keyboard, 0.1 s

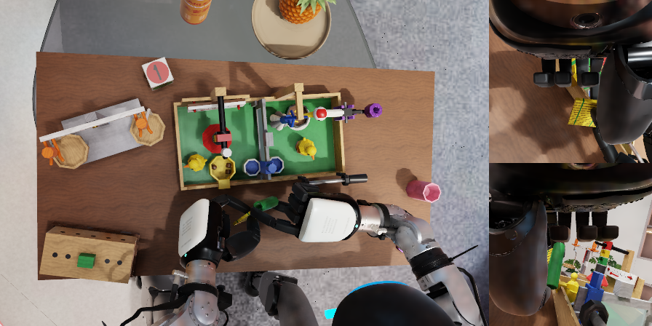R 184 769 -122, -76 59 26, 62 78 3, 70, tips -30 -54 209, -31 -141 218, -11 -72 124, 12 -75 124, 33 -86 130. L 154 769 -129, 80 55 22, -47 36 81, 4, tips 3 91 194, 4 112 201, 10 76 122, 32 81 120, 54 87 122. Camera 1016, 18 98 -5, 98 -18 0

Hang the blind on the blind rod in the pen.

R> x40 L> x4
